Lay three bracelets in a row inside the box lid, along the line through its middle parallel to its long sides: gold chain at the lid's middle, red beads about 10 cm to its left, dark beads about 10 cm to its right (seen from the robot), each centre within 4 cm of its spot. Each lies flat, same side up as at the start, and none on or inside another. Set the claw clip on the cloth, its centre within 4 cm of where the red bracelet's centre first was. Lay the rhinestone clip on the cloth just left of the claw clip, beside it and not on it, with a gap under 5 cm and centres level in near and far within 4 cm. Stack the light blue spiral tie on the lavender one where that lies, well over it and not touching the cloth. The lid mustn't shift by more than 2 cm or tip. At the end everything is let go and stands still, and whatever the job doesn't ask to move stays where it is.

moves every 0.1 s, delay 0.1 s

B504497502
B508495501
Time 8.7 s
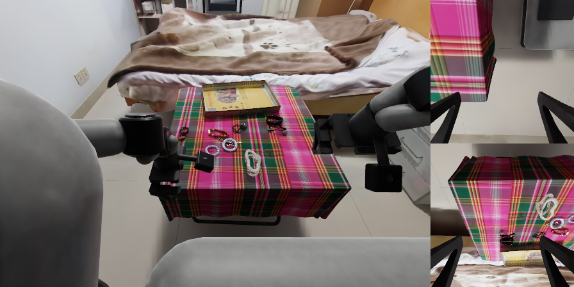C546 R563580319502595532400501502089e620548243 L469614319500600501499501400089e413527266

B512492500
L498500501 B515490500
B516489500
B517489500
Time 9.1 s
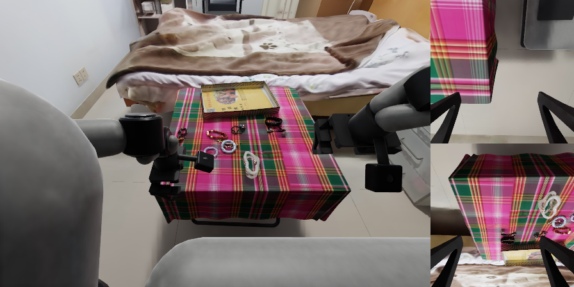C546 R567581322502595532400501502089e624549247 L472615322500600501500501400089e417528269

B517489500
B517490500
B516490500
B516490500
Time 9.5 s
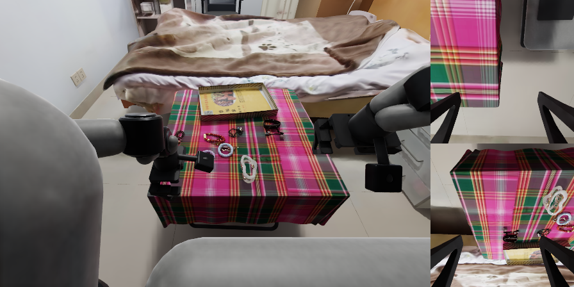C546 R567581322501595532400501501089e625549247 L473614321500600501501501400089e418528268

B516490500
B516489500
B516489500
B516489500
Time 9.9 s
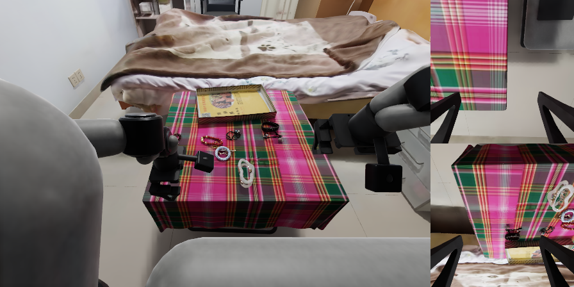C546 R565579324502595532400501503089e621547248 L471613325500600501499501400089e415526273

B516489500
B516490500
B516490500
B517490500
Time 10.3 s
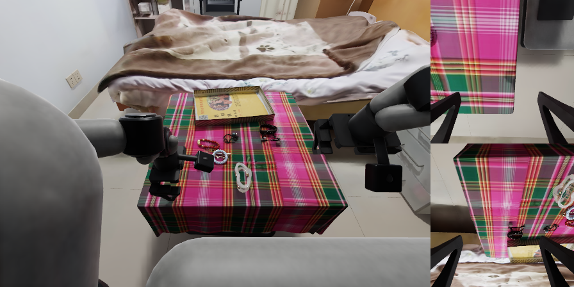C546 R567578321502595532400501502089e624546246 L473612321500600501499501400089e417525268

B517489500
B517489500
B516489500
B516489500
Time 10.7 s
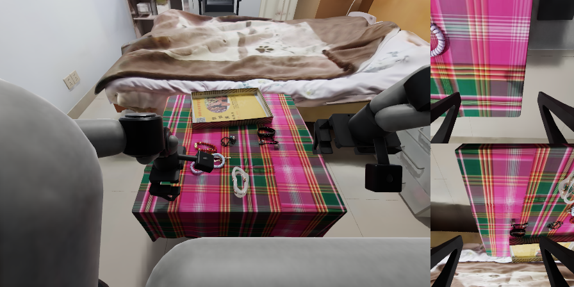C546 R568580324501595532400501501089e625548249 L474614323500600501500501400089e418527270

B516490500
B516490500
B516490500
B516489500
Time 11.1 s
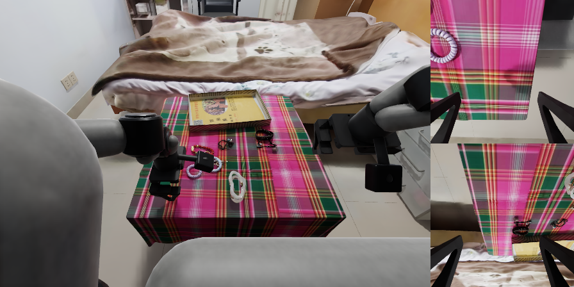C546 R567579322501595532400501501089e624547247 L473613321500600501500501400089e417526268

B516489500
B516489500
B517489500
B517490500
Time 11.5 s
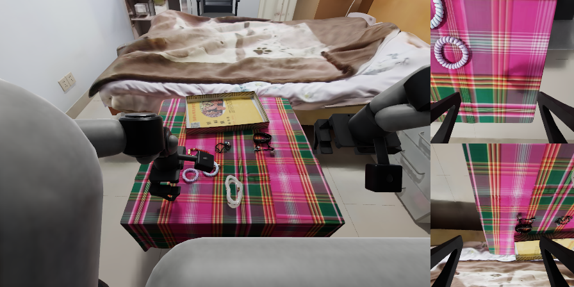C546 R567578321502595532400501502089e623546246 L472612321500600501499501400089e417525269

B517490500
B516490500
B516489500
B516489500
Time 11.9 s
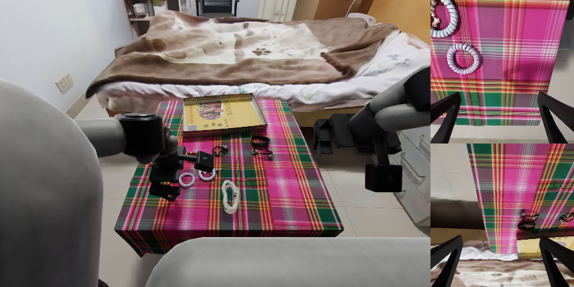C545 R563579320502595532400501503089e619547243 L469613320500600501499501400089e413526268

B516489500
B516489500
B516490500
B516490500
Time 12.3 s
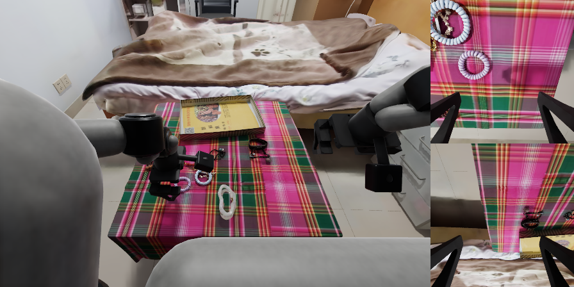C545 R566581322502595532400501503089e622548246 L471614323500600501499501400089e415527270

B516490500
B516490500
B517489500
B517489500
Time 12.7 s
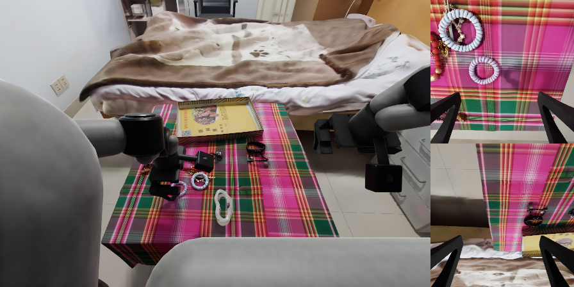C546 R567581325501595532400501499089e626549251 L473615322500600501502501400089e419528267

B517489500
B516489500
B516490500
B516490500
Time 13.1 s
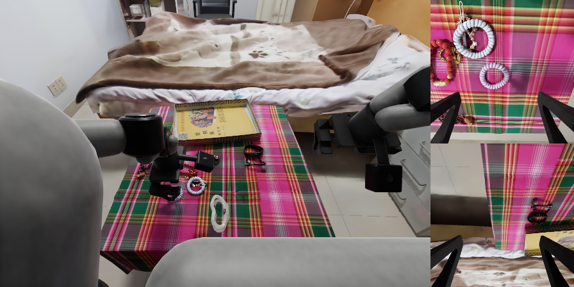C545 R565581323501595532400501501089e622549248 L471615322500600501500501400089e415528269

B516490500
B516489500
B516489500
B516489500
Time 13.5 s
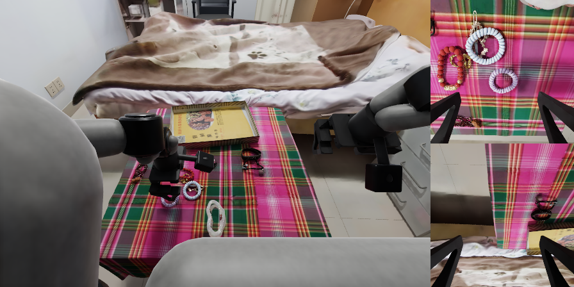C546 R565585321502595532400501502089e622552246 L471618321500600501500501400089e415531268

B512492500
B508495500
B505498500
hold
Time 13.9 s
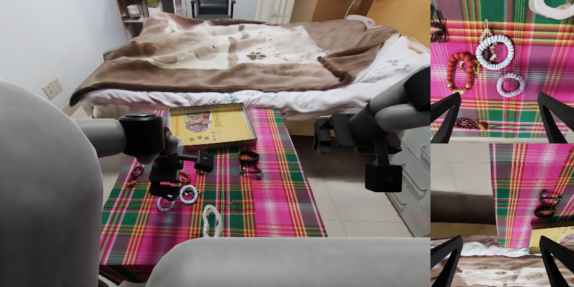C546 R566584322502595532400501502089e622551246 L471617322500600501500501400089e416530269

hold
hold
hold
L498503509500503500479
L496505518500506500479
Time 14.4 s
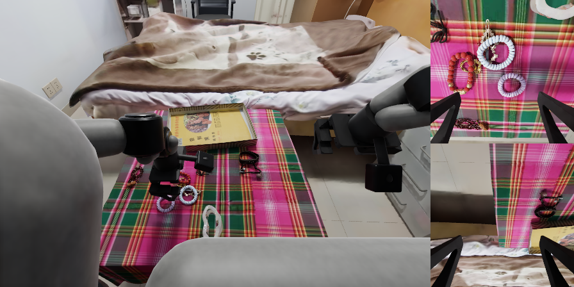C546 R566584322502595532400501502089e622551246 L471617322500600501499501400084e416531269

L493507525500508500489
L496506525500508500500
L496506521500507500500
L498505516499506500500e505499508
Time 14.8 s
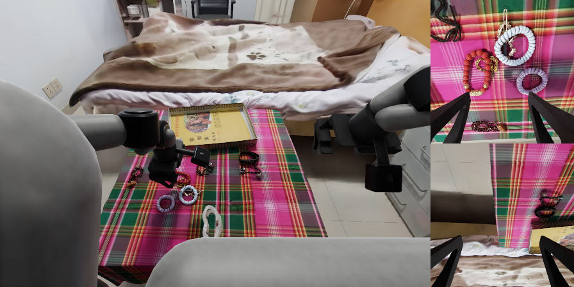C546 R566584322502595532400501502089e622551246 L469620330500600501489501401067e417532271

L498503512499504500500e504498507
L500501510500503500500
L501502508500503499500
L499502509500503500500
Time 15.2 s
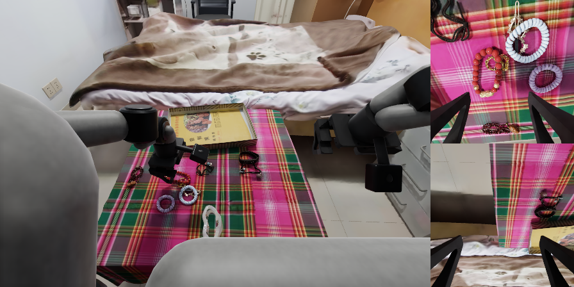C546 R566584322502595532400501502089e622551246 L468621335500600500484500401067e418532273

L498501508
L500502506500502500500
L500501506500503499500
L499502506
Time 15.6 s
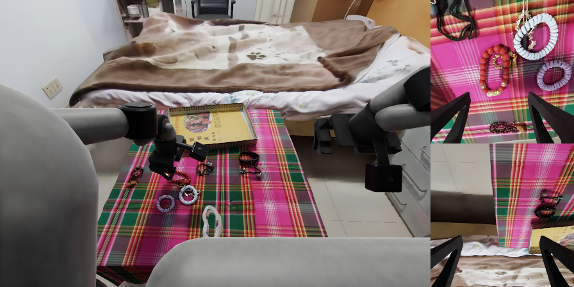C546 R566584322502595532400501502089e622551246 L468622338500600500481501402067e418532274

L499502505
L500502503
hold
hold
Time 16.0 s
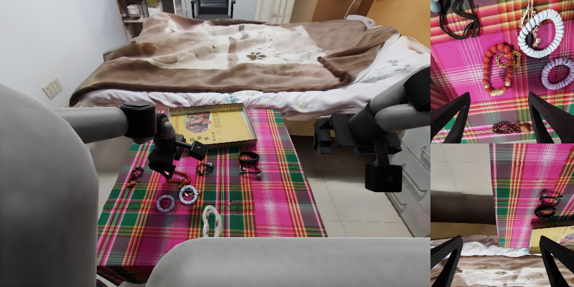C546 R566584322502595532400501502089e622551246 L467622339501600500480501402067e418533275

hold
L500510502
L499519502
L500517500
L501514500
L501514500500501500500
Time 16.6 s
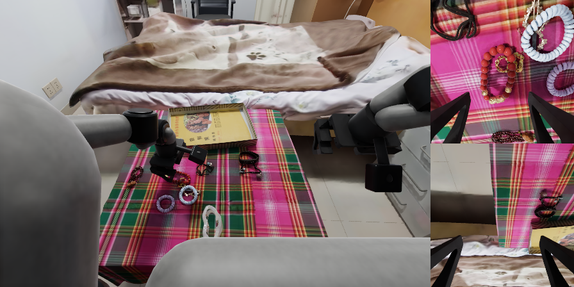C546 R566584322502595532400501502089e622551246 L467627339501600500480500402067e419536276

L500514501
L502513499
L502507499
L501506499
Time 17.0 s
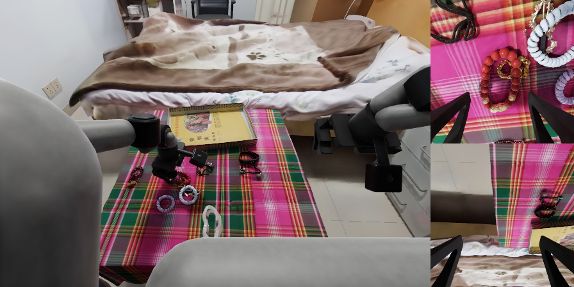C546 R566584322502595532400501502089e622551246 L467632340500600500480500402067e419539277

L500507500
L500507499
L501506499
L501505499
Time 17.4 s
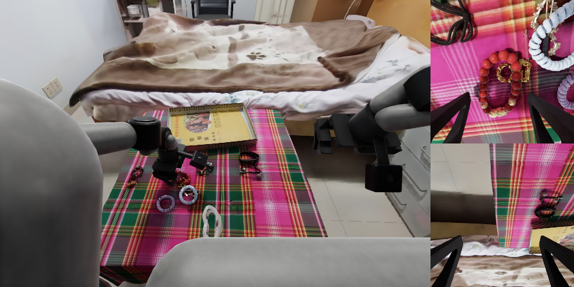C546 R566584322502595532400501502089e622551246 L467633340500600500480500402067e420540278

L501505500
L500505499
L500505499
L501505499
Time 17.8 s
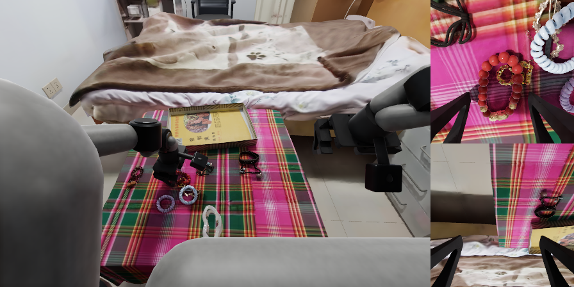C546 R566584322502595532400501502089e622551246 L467635340501600500480500402067e420541278

L501504500
L500503499
L500503499
L500503499
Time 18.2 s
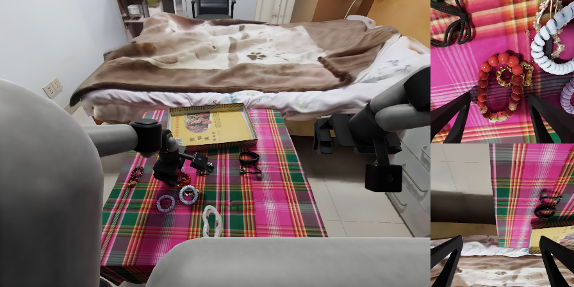C546 R566584322501595532400501502089e622551246 L467635340501600500480500402067e420541278

L500503499
L500503499
L500503499
L499503499
L499502499
L499503499
L499503499
L499502499
L499503498
L499502498500500500495
L499501499500500500495
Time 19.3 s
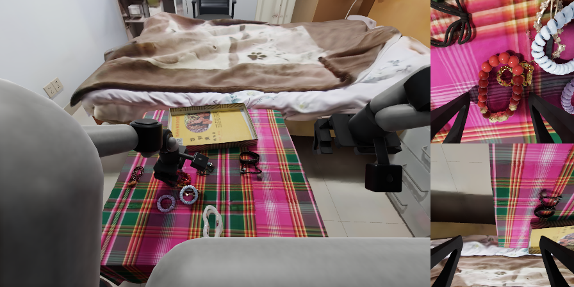C546 R566584322502595532400501502089e622551246 L467635340501600500479500402067e420541278

L499501499500500500490
L500500498500500500490
L499500498500500500490
L499500498500500500490
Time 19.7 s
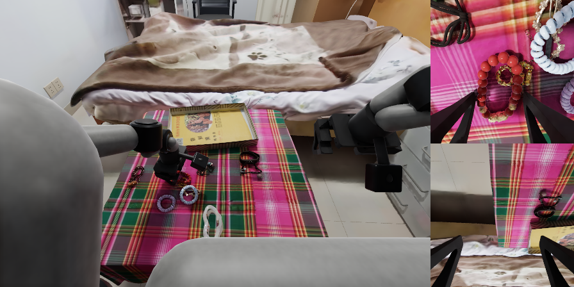C546 R566584322502595532400501502089e622551246 L467635340501600500479500402054e420541278

L500500499500500500490
L500500499500500500490
L500500499500500500490
L499500499500500500495
